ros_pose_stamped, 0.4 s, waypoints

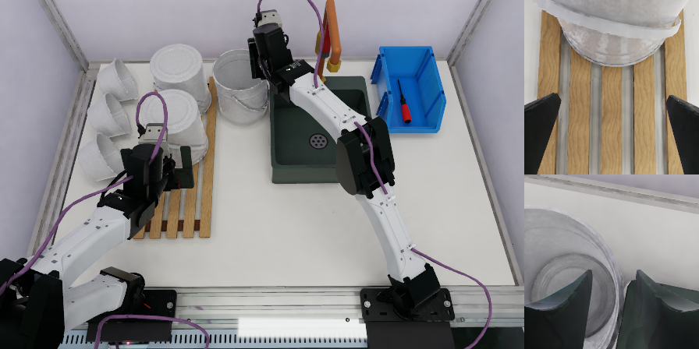R 604 6 153, 87 19 -46, 21 -98 -1, 37. L 308 237 106, 86 0 -52, 0 -100 0, 87. Camera -171 1 943, 48 1 -88, 0 -100 -1
right_pose: {position: {x: 0.6037, y: 0.0064, z: 0.1534}, orientation: {x: -0.848, y: -0.087, z: -0.519, w: 0.059}}
right_gripper: {position: 0.0368}
left_pose: {position: {x: 0.3084, y: 0.2369, z: 0.1064}, orientation: {x: -0.871, y: -0.002, z: -0.492, w: 0.001}}
left_gripper: {position: 0.0872}

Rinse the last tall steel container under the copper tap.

right_pose: {position: {x: 0.6104, y: 0.0069, z: 0.1529}, orientation: {x: -0.845, y: -0.089, z: -0.525, w: 0.059}}
right_gripper: {position: 0.0366}
left_gripper: {position: 0.0868}
